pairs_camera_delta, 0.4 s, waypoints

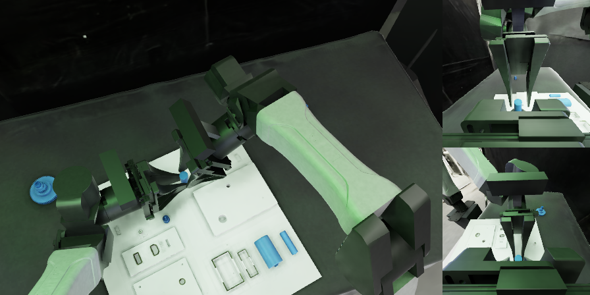R -61 53 678, -75 57 34, -44 -81 38, 32. L -74 67 703, 88 -37 29, 45 81 -36, 14. Camera 772, 1 -43 -90

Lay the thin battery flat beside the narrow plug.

R: position x=+17 y=-12 z=-20 rotation rx=+2.8 ry=+1.0 rz=+4.6 grip=-1 | L: position x=-43 y=+21 z=-4 rotation rx=-1.9 ry=-2.2 rz=-4.6 grip=-4
